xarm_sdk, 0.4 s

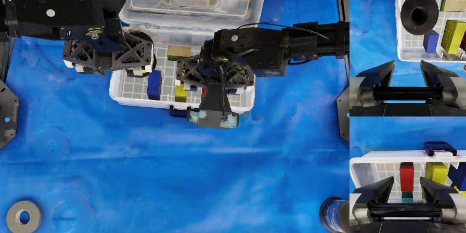R 63 -70 78, 0 1 -100, 9 100 1, 51. L 71 123 157, 0 0 -100, -6 -100 0, 46. Camera -159 6 787, 21 0 -98, 0 -100 0
right.set_servo_cartesian([62.9, -70.2, 77.6, 179.5, -0.2, 174.9])
right.set_gripper_position(688)
left.set_servo_cartesian([70.6, 122.5, 157.1, -179.9, 0.2, -3.7])
left.set_gripper_position(624)

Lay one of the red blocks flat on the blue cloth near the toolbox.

right.set_servo_cartesian([62.8, -72.1, 70.2, 180.4, -0.2, 174.7])
right.set_gripper_position(640)
left.set_servo_cartesian([70.7, 122.7, 157.0, -179.9, 0.3, -3.8])
left.set_gripper_position(619)
